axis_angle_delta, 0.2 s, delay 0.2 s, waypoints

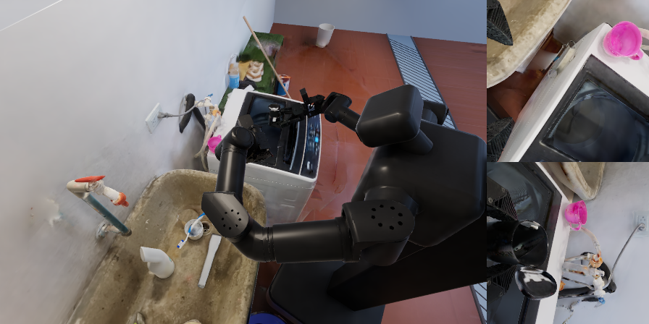R 519 -323 185, 73 57 -37, 63 -77 4, 50. L 448 12 236, 26 -24 -94, -60 -80 4, 89. Camera 145 520 1018, 33 -51 -79, -83 -55 0

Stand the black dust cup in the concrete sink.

right position: -2.0 11.6 1.1; rotation: 0.00 0.11 0.99 6.6; gripper: 0.9
left position: 0.6 -8.3 4.8; rotation: -0.85 -0.48 -0.23 3.0; gripper: 9.2
